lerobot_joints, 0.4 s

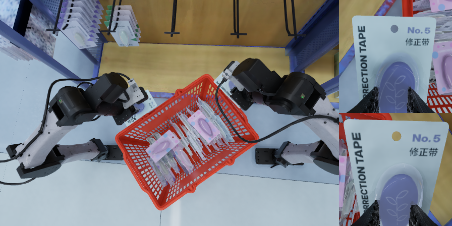R joints 53 90 112 -88 10 2, 213 -159 325, 38 22 -90, 72 -68 14, 29. L joints -52 77 98 -88 5 4, 151 186 310, 17 -36 -92, -85 -53 5, 28. Camera -6 2 978, 20 9 -97, 2 -100 -9
{"right_j1.pos": 53.3, "right_j2.pos": 89.7, "right_j3.pos": 111.8, "right_j4.pos": -88.0, "right_j5.pos": 10.5, "right_j6.pos": 2.3, "right_grip.pos": 30, "left_j1.pos": -52.1, "left_j2.pos": 76.8, "left_j3.pos": 98.2, "left_j4.pos": -88.2, "left_j5.pos": 5.2, "left_j6.pos": 4.3, "left_grip.pos": 30}

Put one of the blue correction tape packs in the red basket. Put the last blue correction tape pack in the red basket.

{"right_j1.pos": 62.1, "right_j2.pos": 92.4, "right_j3.pos": 117.1, "right_j4.pos": -91.0, "right_j5.pos": 9.5, "right_j6.pos": 12.0, "right_grip.pos": 0, "left_j1.pos": -68.6, "left_j2.pos": 79.8, "left_j3.pos": 103.1, "left_j4.pos": -91.3, "left_j5.pos": -4.3, "left_j6.pos": -23.0, "left_grip.pos": 0}
